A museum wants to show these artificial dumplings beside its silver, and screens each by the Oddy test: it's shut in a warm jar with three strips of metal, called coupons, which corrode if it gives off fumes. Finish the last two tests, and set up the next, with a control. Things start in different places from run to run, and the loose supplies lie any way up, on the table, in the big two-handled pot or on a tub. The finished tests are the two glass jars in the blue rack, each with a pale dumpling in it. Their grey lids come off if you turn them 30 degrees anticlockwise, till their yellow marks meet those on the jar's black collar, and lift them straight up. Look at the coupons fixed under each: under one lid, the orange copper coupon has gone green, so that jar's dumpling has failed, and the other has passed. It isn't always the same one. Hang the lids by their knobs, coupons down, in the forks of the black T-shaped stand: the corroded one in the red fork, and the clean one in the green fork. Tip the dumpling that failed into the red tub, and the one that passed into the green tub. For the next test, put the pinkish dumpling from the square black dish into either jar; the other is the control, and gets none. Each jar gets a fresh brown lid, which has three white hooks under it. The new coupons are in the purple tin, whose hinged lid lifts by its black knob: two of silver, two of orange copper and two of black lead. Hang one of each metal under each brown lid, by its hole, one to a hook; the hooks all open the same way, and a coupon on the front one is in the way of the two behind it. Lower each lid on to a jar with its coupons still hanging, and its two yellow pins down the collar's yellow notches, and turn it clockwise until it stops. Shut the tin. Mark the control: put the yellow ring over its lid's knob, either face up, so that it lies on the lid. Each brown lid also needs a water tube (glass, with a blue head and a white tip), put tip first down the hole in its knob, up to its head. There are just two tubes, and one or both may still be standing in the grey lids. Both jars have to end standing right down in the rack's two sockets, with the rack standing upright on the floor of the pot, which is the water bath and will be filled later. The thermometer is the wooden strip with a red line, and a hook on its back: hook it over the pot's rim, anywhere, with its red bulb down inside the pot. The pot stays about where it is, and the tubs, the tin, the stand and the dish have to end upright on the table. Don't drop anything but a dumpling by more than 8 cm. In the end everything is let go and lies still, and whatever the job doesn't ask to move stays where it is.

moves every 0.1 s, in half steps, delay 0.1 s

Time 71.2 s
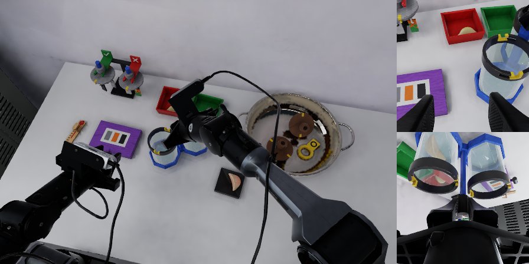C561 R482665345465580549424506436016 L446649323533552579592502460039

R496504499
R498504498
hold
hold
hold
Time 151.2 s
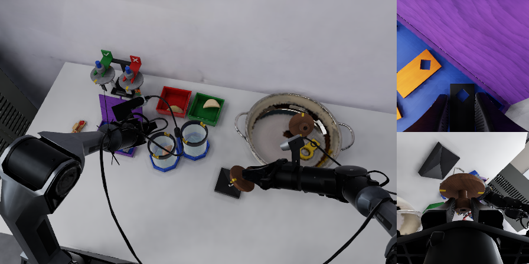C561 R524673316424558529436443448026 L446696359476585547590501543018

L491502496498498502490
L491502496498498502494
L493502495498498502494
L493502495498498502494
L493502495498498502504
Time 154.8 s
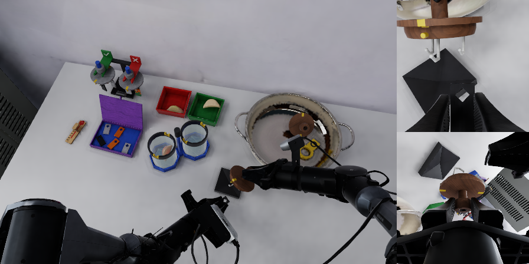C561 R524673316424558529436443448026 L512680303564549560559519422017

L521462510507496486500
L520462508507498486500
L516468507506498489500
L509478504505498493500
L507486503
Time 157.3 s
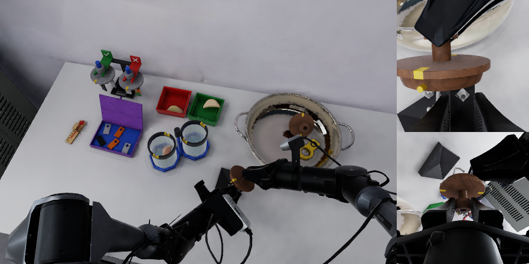C561 R524673316424558529436443448026 L521678309567541562561517423017

L505524503
L505522503
L505522503
L505518503
L503514503
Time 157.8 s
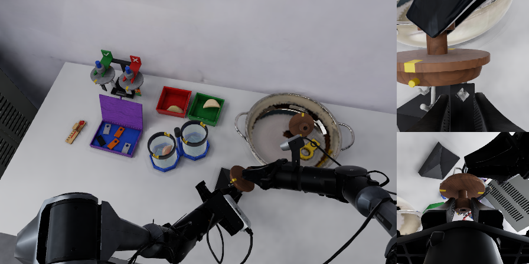C561 R524673316424558529436443448026 L522681310567541562561517423017

L500512502
L500512502
L500512502
L500512502
L500510500
L500506500
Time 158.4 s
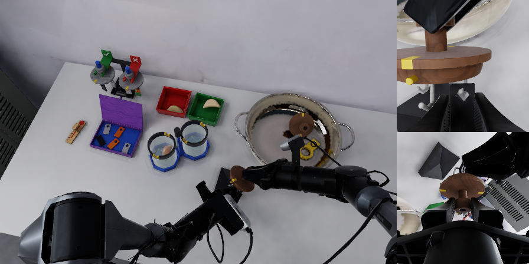C561 R524673316424558529436443448026 L522682310567541562561517423017

hold
hold
hold
L500500500500500500514
L500500500500500500507
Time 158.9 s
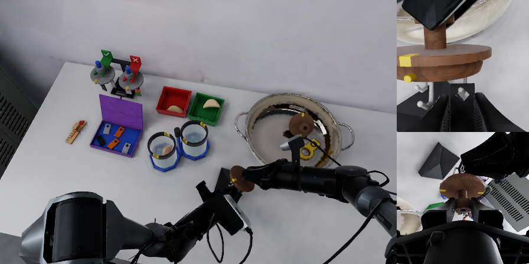C561 R524673316424558529436443448026 L522683310567541562561517422019

hold
hold
hold
hold
hold
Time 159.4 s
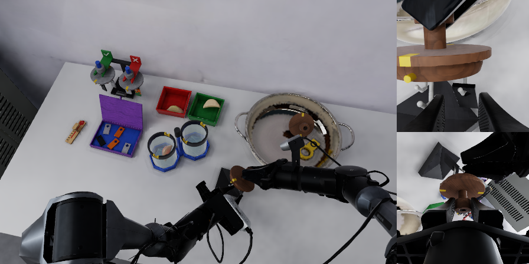C561 R524673316424558529436443448026 L522683310567541562561517422024

L500500498
L497500495
L480496484
L463492473
L449488462
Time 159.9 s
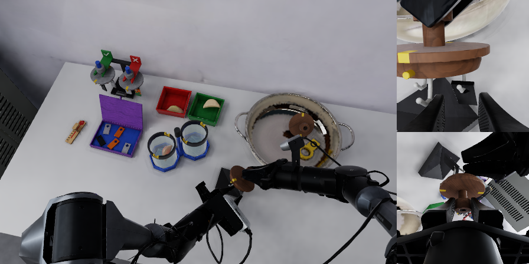C561 R524673316424558529436443448026 L521683309567542561560518422024

L442480457
L425478457494502501500
L411478456489508504500
L376484468481508508500
L351496473472508510500
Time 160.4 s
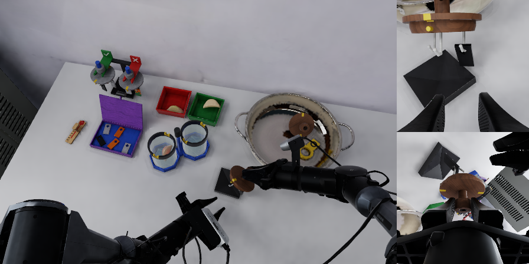C561 R524673316424558529436443448026 L507679301568544558558516420024

L334504499467494509500
L329510521466482505500
L344510544470466504500
L358512553475458506500
L377510564477452509500
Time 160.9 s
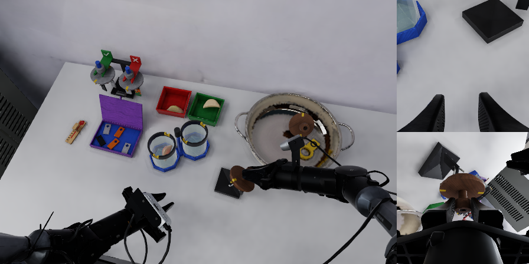C561 R524673316424558529436443448026 L475678305560557556568501426024

L384510568476450513500
L389508583471448519500
L396502598468446521500
L412502621464456524500
L427506635458464525500
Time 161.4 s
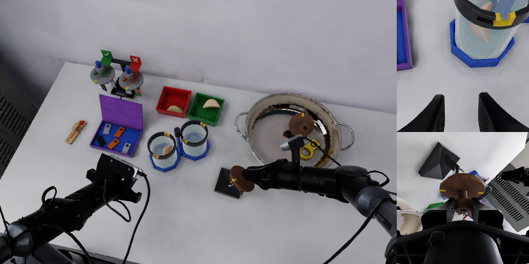C561 R524673316424558529436443448026 L451677324530572563591498459024

L450522628460476523500
L465536612461484519500
L481552574467494515500
L490560541468498511500
L495544513479500507500
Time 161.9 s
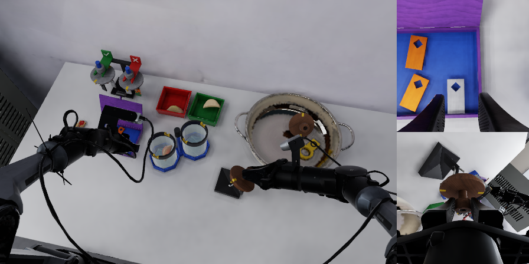C561 R524673316424558529436443448026 L443685349510589544596503473024

L496524501489500504500
L499508494
L499504494
L501502494
L501502496
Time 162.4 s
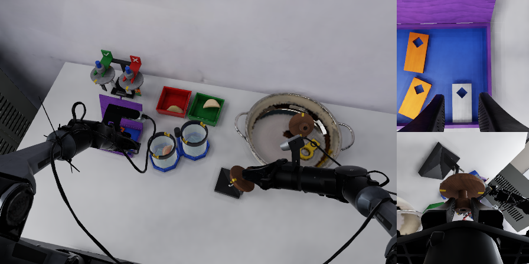C561 R524673316424558529436443448026 L443687349508591540596504473024

L501502496
L501502496
hold
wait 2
L500516498
L500532498500502500500
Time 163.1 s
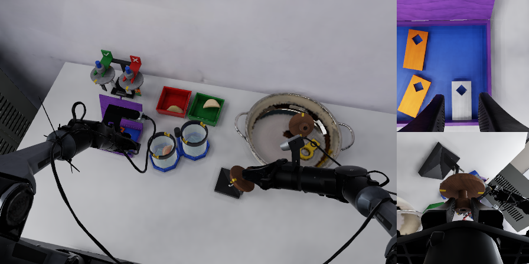C561 R524673316424558529436443448026 L443688349508592539596503473024

L500540498
L500540500
L500532502
L500526502
L500516502
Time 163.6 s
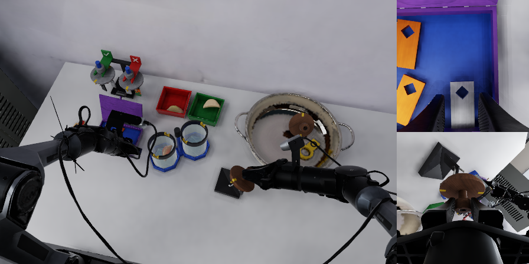C561 R524673316424558529436443448026 L442695349508592538596504472024

L500510500
L500504500
L500504498
L500504498
L500504498
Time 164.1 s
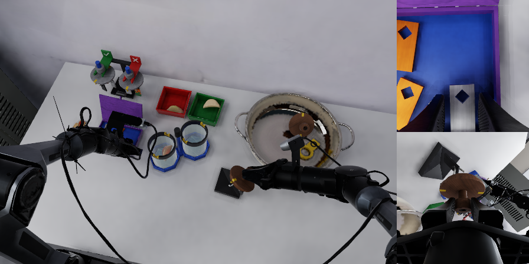C561 R524673316424558529436443448026 L442696349508592539596504472024

L500504498
L499504496
L499504496
L499504496
L499502496
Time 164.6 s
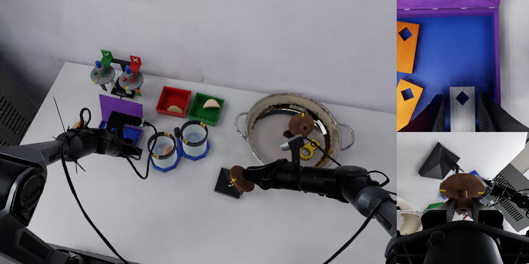C561 R524673316424558529436443448026 L442696349508591540596503472024

L499502496
L499502496
L499502496498500500494
L499502496498500500494
L499502496498500500488
L497502497498500500489
L498502498498500500490
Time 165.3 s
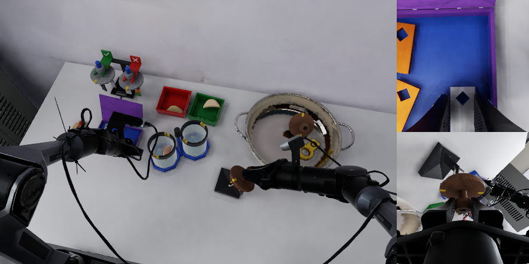C561 R524673316424558529436443448026 L443696349509591540596503472017

L498502498498500500494
L498502498498500500494
L498502498500500500494
L498502498500500500504
L498490498
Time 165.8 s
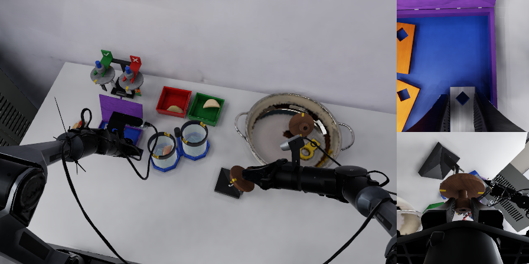C561 R524673316424558529436443448026 L443696349509591540596503471017

L498480498
L498460498
L500442500
L506412507514502499500
L507392513528502496500
